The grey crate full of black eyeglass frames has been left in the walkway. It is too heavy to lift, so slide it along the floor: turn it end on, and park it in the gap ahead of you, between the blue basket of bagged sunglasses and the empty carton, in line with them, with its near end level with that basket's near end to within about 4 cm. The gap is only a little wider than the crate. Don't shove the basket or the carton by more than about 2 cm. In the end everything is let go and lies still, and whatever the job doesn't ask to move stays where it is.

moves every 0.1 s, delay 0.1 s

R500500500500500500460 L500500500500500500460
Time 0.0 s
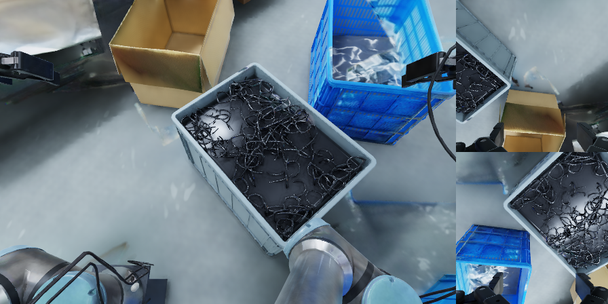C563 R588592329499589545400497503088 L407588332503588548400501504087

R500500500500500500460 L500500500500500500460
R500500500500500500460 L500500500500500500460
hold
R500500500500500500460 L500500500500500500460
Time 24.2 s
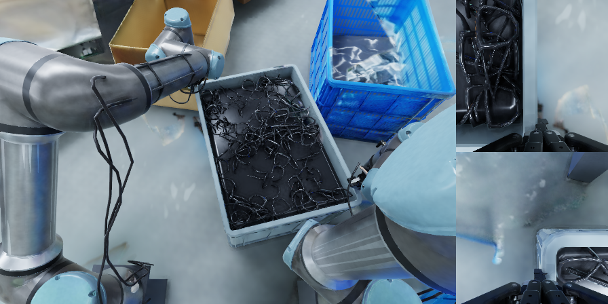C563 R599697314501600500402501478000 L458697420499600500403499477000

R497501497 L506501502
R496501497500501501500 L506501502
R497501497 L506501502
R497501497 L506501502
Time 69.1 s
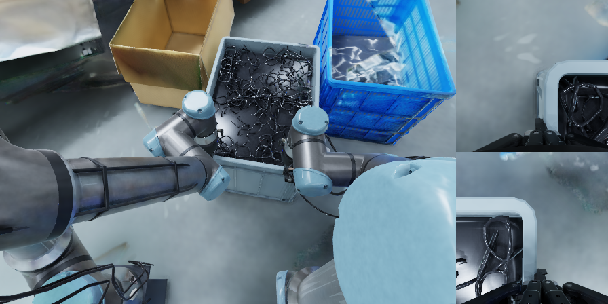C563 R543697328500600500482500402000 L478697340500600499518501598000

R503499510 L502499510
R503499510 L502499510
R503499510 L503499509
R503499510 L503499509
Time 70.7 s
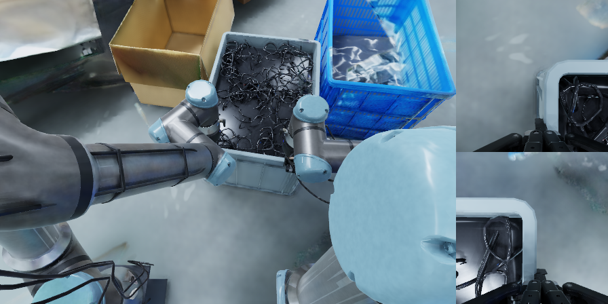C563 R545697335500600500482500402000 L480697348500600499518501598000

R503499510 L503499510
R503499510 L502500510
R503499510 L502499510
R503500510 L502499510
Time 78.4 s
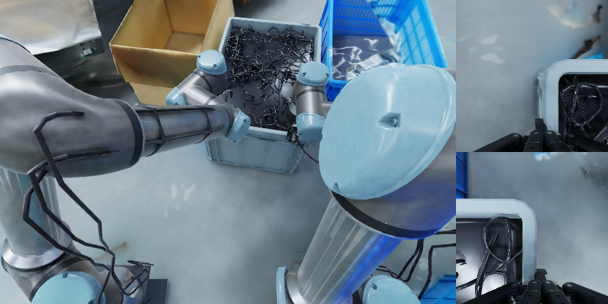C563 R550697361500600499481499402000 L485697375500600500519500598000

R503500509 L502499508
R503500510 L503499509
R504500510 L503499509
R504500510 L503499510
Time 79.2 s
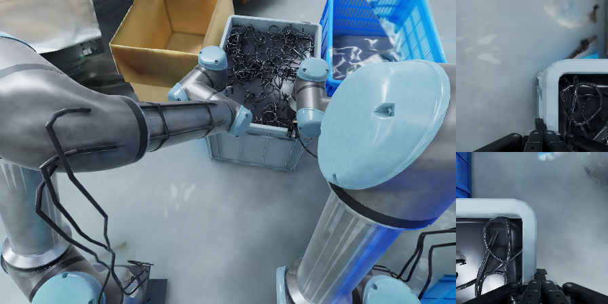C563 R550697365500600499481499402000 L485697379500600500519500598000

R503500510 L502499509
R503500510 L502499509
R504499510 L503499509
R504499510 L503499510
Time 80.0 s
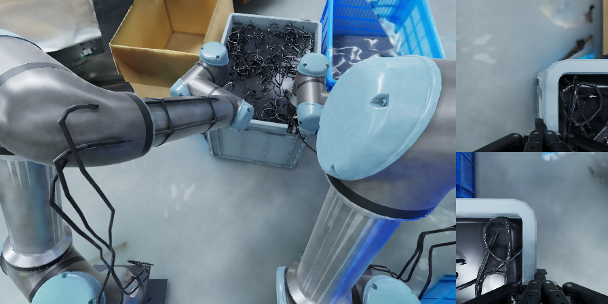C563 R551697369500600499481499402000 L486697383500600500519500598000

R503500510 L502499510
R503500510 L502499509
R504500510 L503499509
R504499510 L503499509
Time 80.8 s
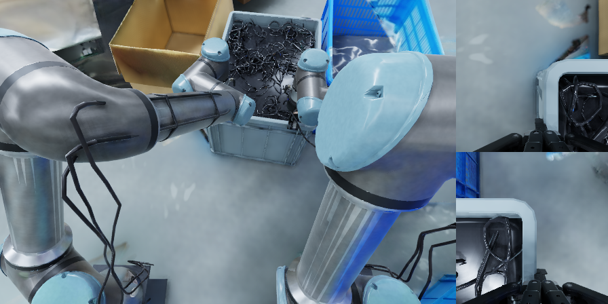C563 R552697373500600499481499402000 L487697387500600500519500598000

R504500510 L502499510
R504500510 L502499510
R504500510 L503499509
R503500510 L503499509
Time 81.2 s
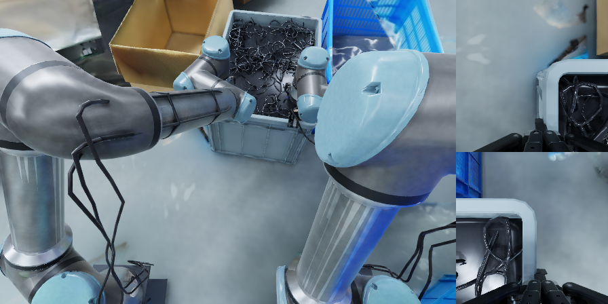C563 R552697375500600499481499402000 L487697389500600500519500598000

R503499510 L503499509
R503499510 L503500509
R504499510 L503500510
R504499510 L502500510
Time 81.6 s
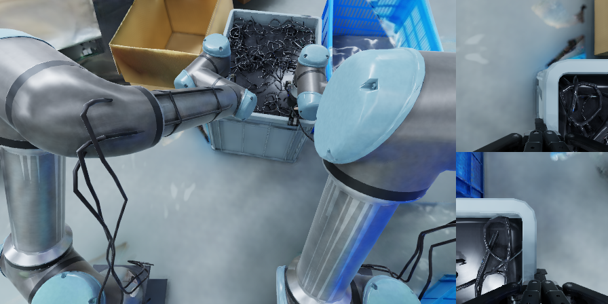C563 R553697377500600499481499402000 L488697391500600500519500598000

R504500510 L502500510
R504500510 L502499510
R504500510 L502499510
R504500510 L503499509
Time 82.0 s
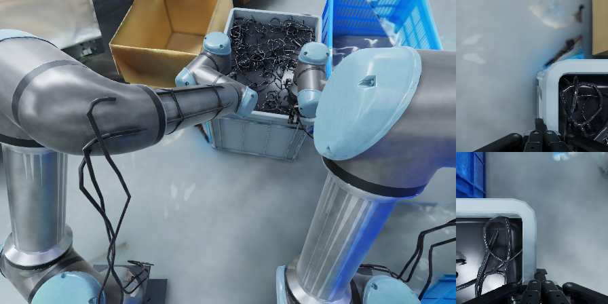C563 R553697379500600499481499402000 L488697392500600500519500598000

R504500510 L503499509
R504499510 L503500509
R503499510 L503500509
R503499510 L502500510
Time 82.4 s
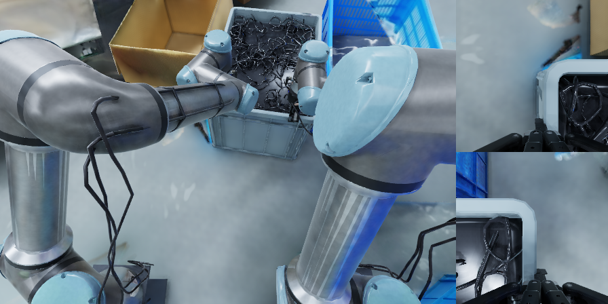C563 R553697381500600499481499402000 L488697395500600500519500598000

R503499510 L502500510
R504500510 L502499510
R504500510 L502499510
R504500509 L503499509
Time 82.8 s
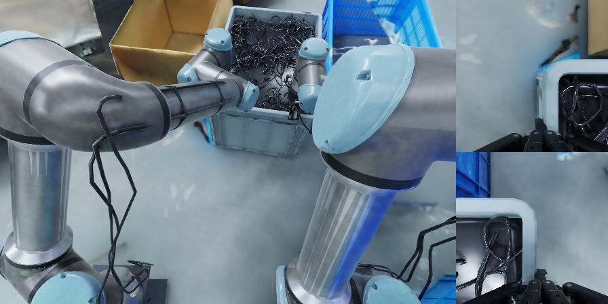C563 R554697383500600499481499402000 L489697397500600500519500598000

R504500510 L503499509
R504500510 L503500509
R504500510 L503500510
R504500510 L503500510
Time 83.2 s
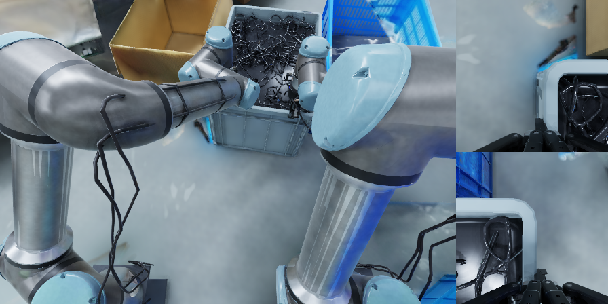C563 R554697385500600499481499402000 L489697399500600500519500598000

R504499510 L502500510
R504499510 L502500509
R504499509 L502499509
R504500509 L502499509
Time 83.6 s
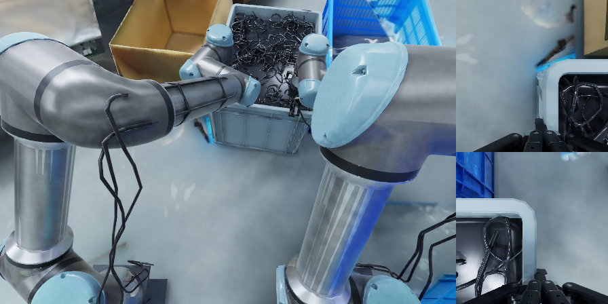C563 R555697387500600499481499402000 L490697400500600500519500598000

R504500510 L503499509
R504500510 L503500510
R504500510 L503500510
R503500510 L503500510
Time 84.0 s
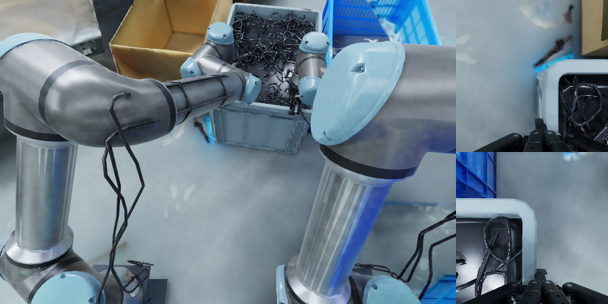C563 R555697389500600499481499402000 L490697403500600500519500598000

R503500510 L503499510
R503500510 L502499509
R504500510 L502499509
R504500509 L502499509
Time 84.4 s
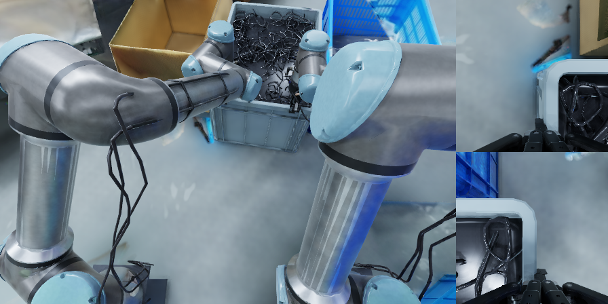C563 R555697391500600499481499402000 L490697405500600500519500598000

R504499510 L502500509
R504499510 L502500510
R504499510 L502500510
R504499510 L503500510
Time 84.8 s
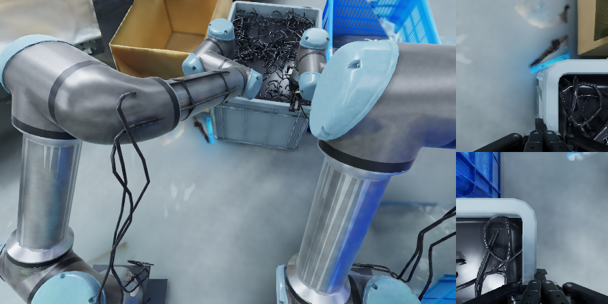C563 R556697393500600499481499402000 L491697407500600500519500598000

R504500510 L503500509
R504500509 L503500509
R503500507 L502500507
R503500507 L502500507
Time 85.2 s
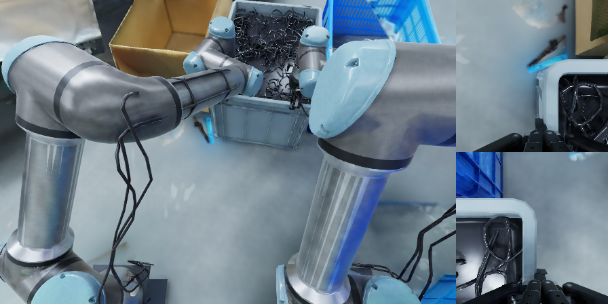C563 R556697395500600499481499402000 L491697409500600500519500598000

R503500507 L502499507
R503500506 L502499506
R503500506 L502499506
R503500506 L502500506
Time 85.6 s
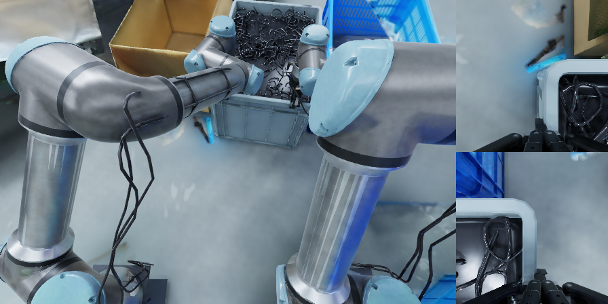C563 R556697397500600499481499402000 L491697410500600500519500598000

R503500506 L502500506
R503500506 L502500506
R503500505 L501500505
R503500505 L501500505
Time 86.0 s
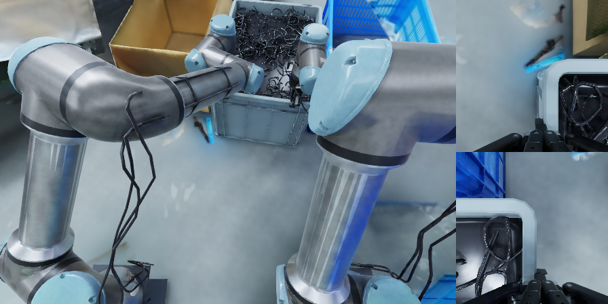C563 R557697398500600499481499402000 L492697411500600500519500598000

R503500505 L501500505
R503500505 L501500505
R503500504 L501500504
R503500504 L502500504
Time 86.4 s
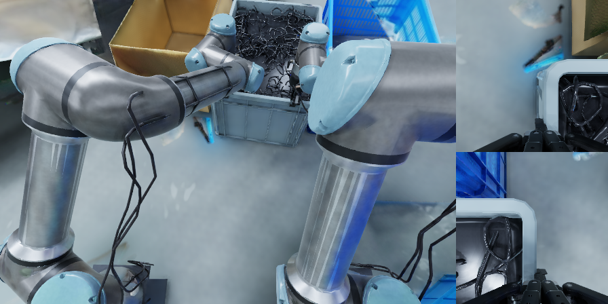C563 R557697399500600499481499402000 L492697412500600500519500598000

R503500505 L502500504
R503500505 L502500505
R503500505 L502500505
R503500504 L501500504
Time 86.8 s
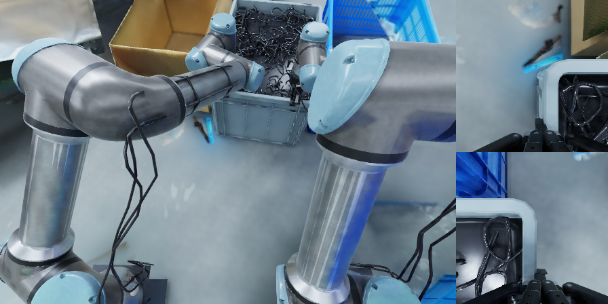C563 R557697400500600499481499402000 L492697413500600500519500598000

R503500503 L501499503
R503500502 L501500502
R503500502
R502500502
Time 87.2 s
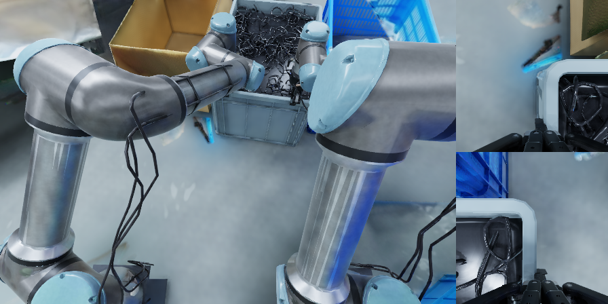C563 R557697400500600499481499402000 L492697414500600500519500598000

R502500501
R502500501
R502500501
R502500501
R502500501
R502500501
R502500501
R502500501
R502500501
R503500502 L501500502
R503500503 L501500502
R503500504 L501500504
R503500505 L501500505
R503500506 L502500506
R503500507 L502500507
R504500508 L502500508
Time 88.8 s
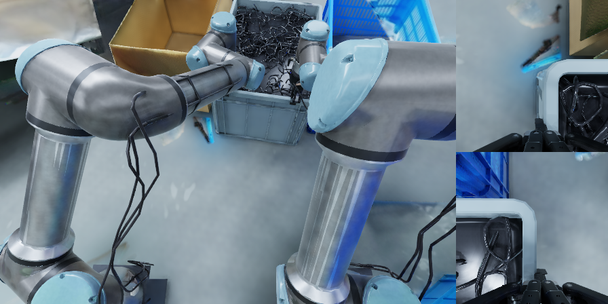C563 R557697401500600499481499402000 L492697414500600500519500598000

R504500509 L502499509
R504500509 L502499509
R504500510 L503499509
R504500510 L503500509
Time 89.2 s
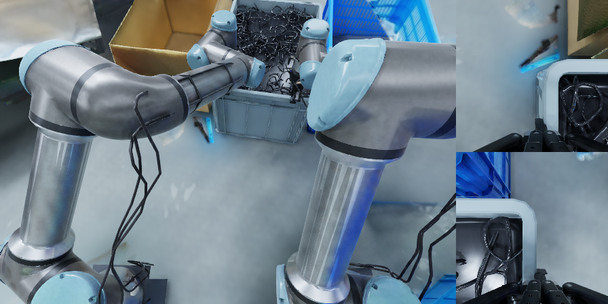C563 R558697403500600499481499402000 L493697416500600500519500598000

R504500510 L503500509
R504500510 L503500509
R504500510 L502500509
R504500510 L502500509
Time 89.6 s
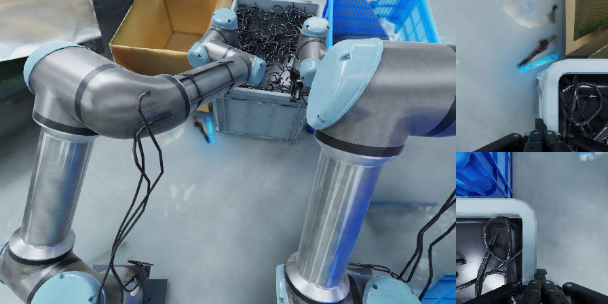C563 R558697405500600499481499402000 L493697418500600500519500598000

R504500510 L502500510
R504500510 L502500510
R504500510 L502500510
R504500509 L502500509
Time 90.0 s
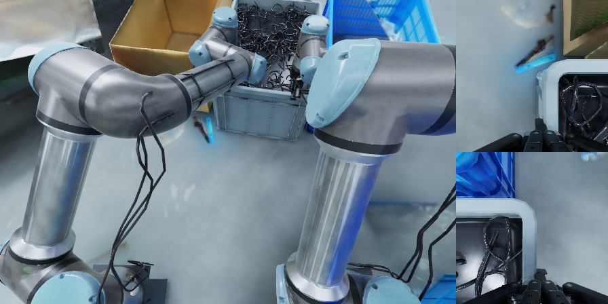C563 R558697407500600499481499402000 L493697420500600500519500598000

R504500509 L503500509
R504500509 L503500509
R504500509 L503500509
R504500510 L503499509
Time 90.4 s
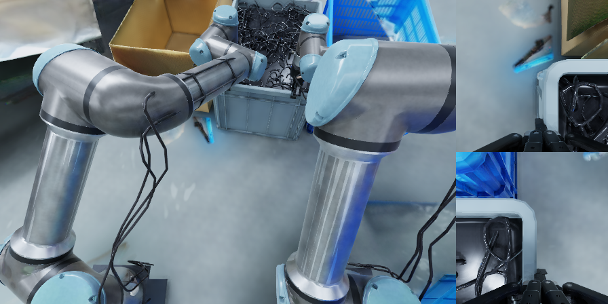C563 R559697409500600499481499402000 L494697422500600500519500598000

R504500510 L502499510
R504500510 L502499510
R504500510 L502500510
R504500509 L502500509
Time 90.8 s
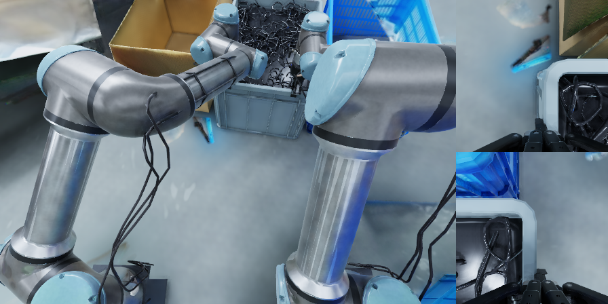C563 R559697411500600499481499402000 L494697424500600500519500598000

R504500509 L502500509
R504500509 L503500509
R504500510 L503500509
R504500510 L503500509
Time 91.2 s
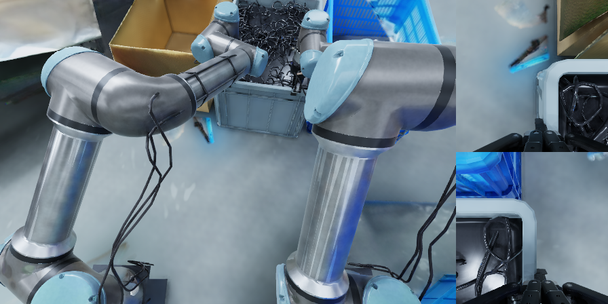C563 R559697413500600499481499402000 L494697426500600500519500598000

R504500510 L502500509
R504500510 L502500509
R504500510 L502500509
R504499510 L502500509
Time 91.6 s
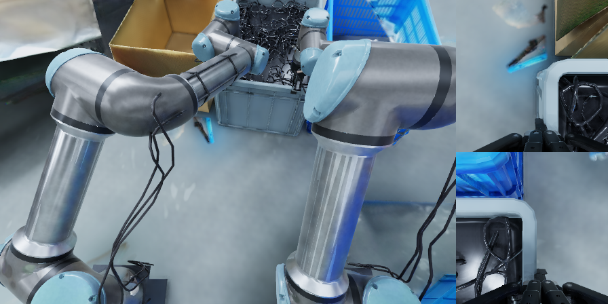C563 R560697415500600499481499402000 L495697428500600500519500598000

R504499509 L502500509
R504500507 L502500507
R504500507 L502500507
R504500507 L502500507
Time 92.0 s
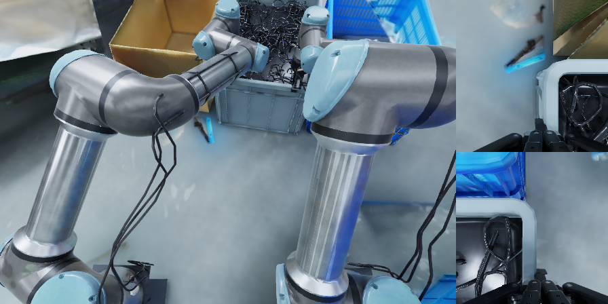C563 R560697417500600499481499402000 L495697430500600500519500598000

R504500506 L502500506
R504500506 L502500506
R504500506 L502500506
R503500506 L502500506
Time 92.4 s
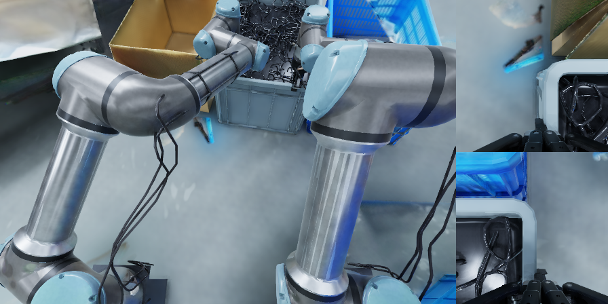C563 R560697418500600499481499402000 L495697431500600500519500598000

R503500505 L502500505
R503500505 L502500505
R503500505 L502500505
R503500505 L501500505
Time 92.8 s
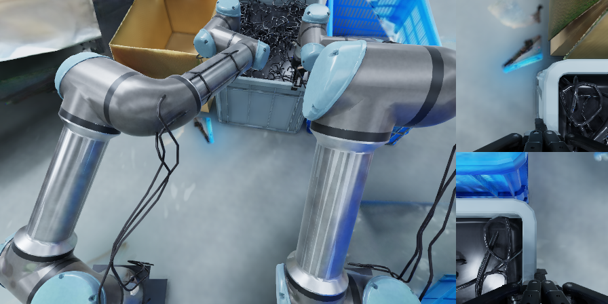C563 R561697419500600499481499402000 L496697432500600500519500598000

R503500505 L501500505
R503501504 L501500504
R503501504 L501500504
R503501504 L501500504
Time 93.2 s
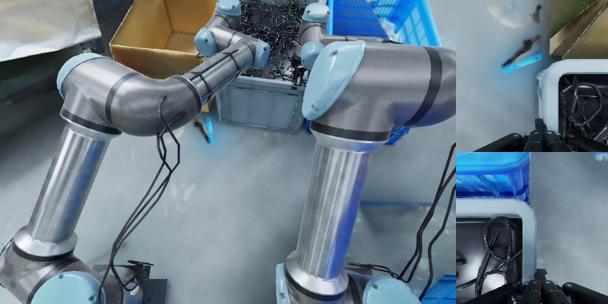C563 R561697420500600499481499402000 L496697433500600500519500598000

R503501504 L502500504
R503500505 L502500505
R503500504 L502500504
R503500503 L501500503
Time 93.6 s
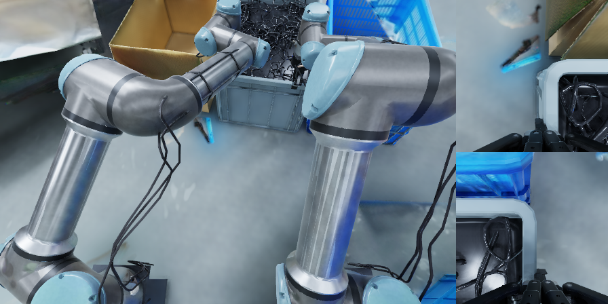C563 R561697421500600499481499402000 L496697434500600500519500598000

R503500502 L501500502
R503500501
R502500501
R502500501
R502500501
R502500501
R502500501
R502500501
R502500501
R502500501
R502500501
R502500501
R502497496 L500497496
R500494491 L499494491
R500492489 L498492489
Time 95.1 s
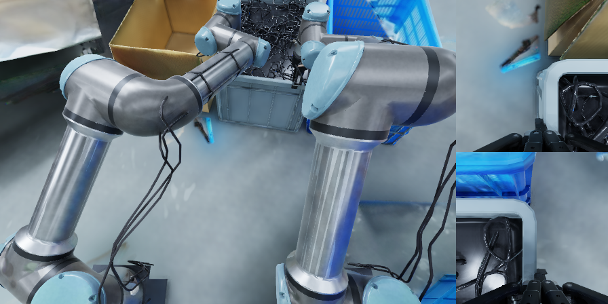C563 R561697421500600499481499402000 L496697434500600500519500598000

R499488487 L498487486
R499485486 L499484485
R499483486 L499482485
R498481485 L499480485
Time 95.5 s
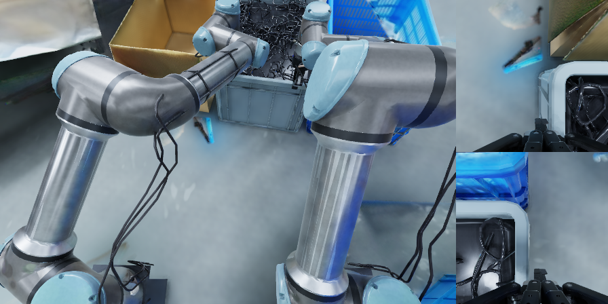C563 R561694418500600500481500402000 L495695431500600500519500598000

R498480484 L499479484
R498480484 L499479484
R497480484 L499479484
R497481485 L499480485
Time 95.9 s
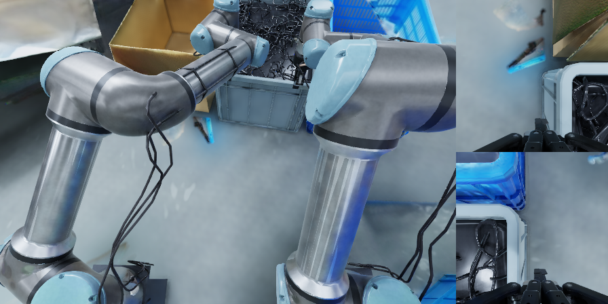C563 R560689415500600500481500402000 L494690428500600500519500598000

R497481485500500499540 L499480485500500500540
R497481484500500499540 L499481484500500500540
R497481484500500499540 L499480483500500500540
R497481483500500500540 L498480483500500500540
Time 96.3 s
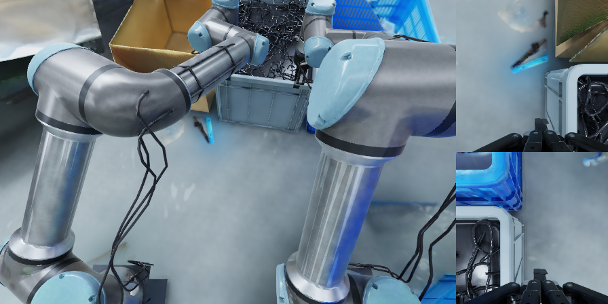C563 R559685411500600500481500402015 L494685425500600500519500598016

R497481483500500500540 L498480483500500500540
R497481483500500500540 L498480483500500500540
R497481483500500500540 L498480482500500500540
R497481483500500500540 L498480482500500500540
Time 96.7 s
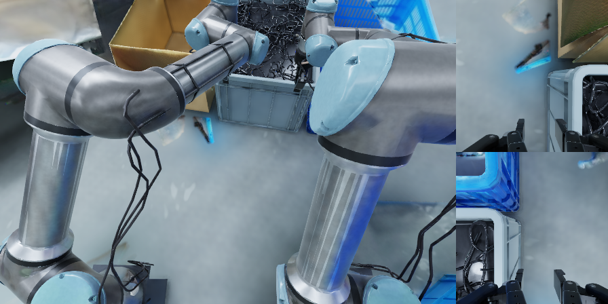C563 R559680407500600500481500402055 L493681421500600500519500598055

R497484486500500500532 L499484485500500500532
R497485486500500500519 L499484485500500500517
R497484485500500500508 L499484485500500500508
R497484484500500500507 L499483484500500500507
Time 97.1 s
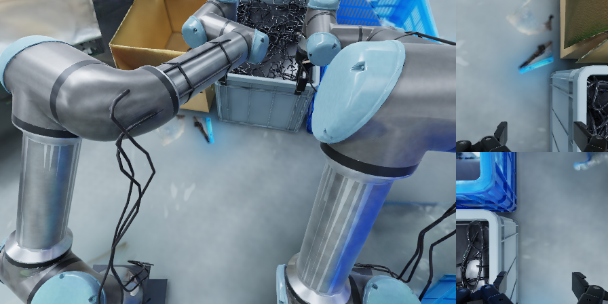C563 R558677404500600500481500402087 L492677417500600500519500598086

R497482483 L498482483
R497482482 L498481482
R496482482 L498481482
R496482482 L498481482
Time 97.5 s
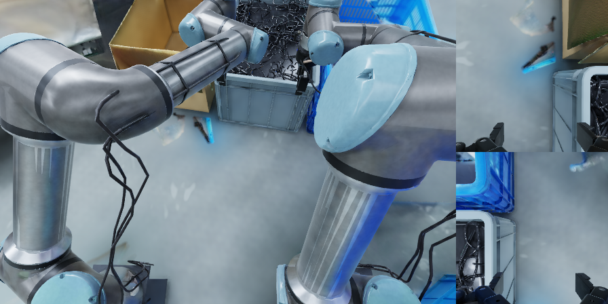C563 R557672400500600500481500402087 L492673414500600500519500598087

R496481482 L498481482
R497485486 L499485485
R497485486 L499485485
R497485485 L498484485
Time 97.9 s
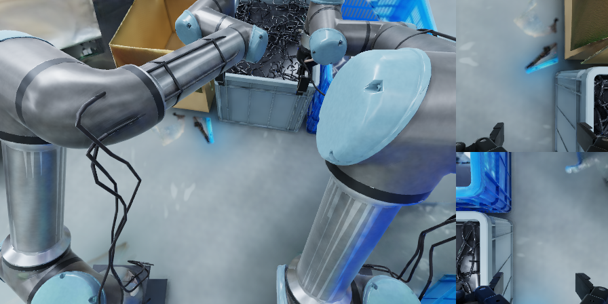C563 R557668397500600500481500402087 L491669410500600500519500598087

R497484484 L498483483
R497483483 L498482482
R496482482 L498481482
R496482482 L498481482
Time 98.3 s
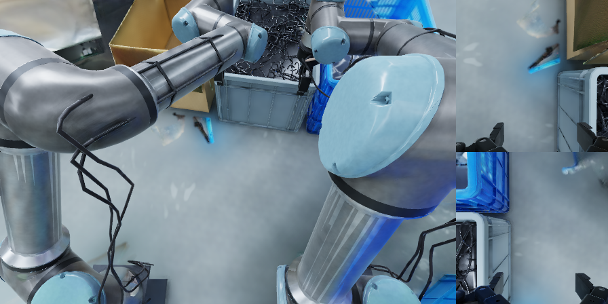C563 R556664393500600500481500402087 L490665407500600500519500598087

R496482482 L498481482
R497485485 L498484484
R498489489 L499489488
R499493493 L500493492
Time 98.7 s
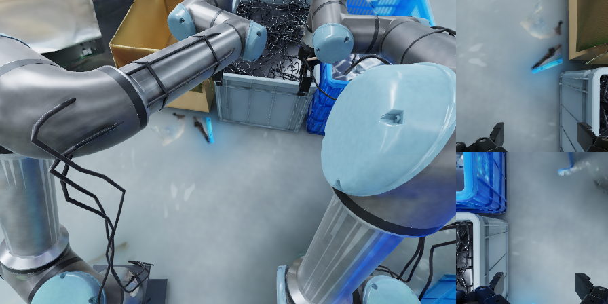C563 R555660390500600500481500402087 L490661403500600500519500598087

R499496495 L500496495
R499498497 L501498497
R500500498 L501499497
L501499498
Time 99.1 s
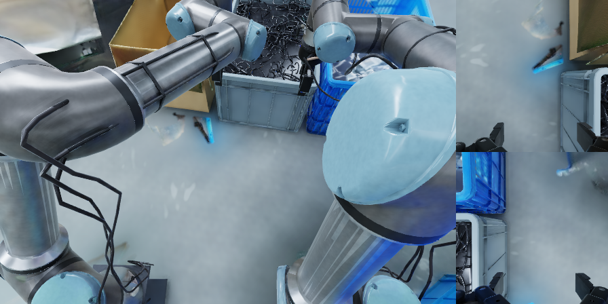C563 R555659388500600500481500402087 L489660402500600500519500598087

L501499498
hold
hold
hold
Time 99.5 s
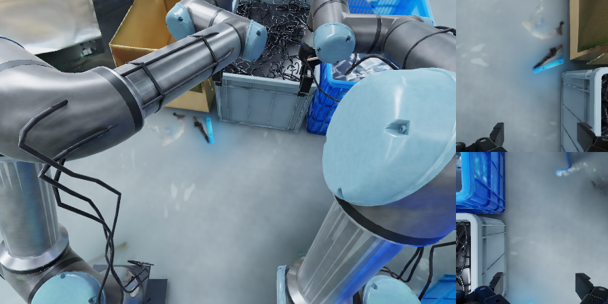C563 R555660388500600500481500402087 L490660402500600500519500598087

hold
hold
hold
hold
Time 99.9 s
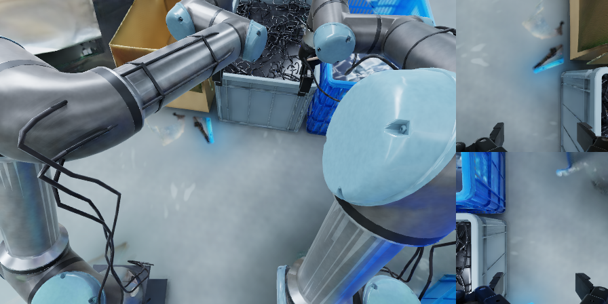C563 R555660388500600500481500402087 L490660402500600500519500598087

hold
hold
hold
hold
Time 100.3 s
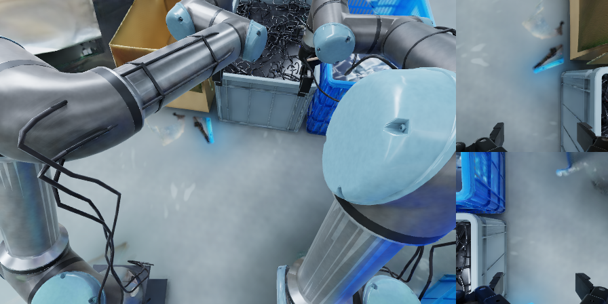C563 R555660388500600500481500402087 L490660402500600500519500598087

done
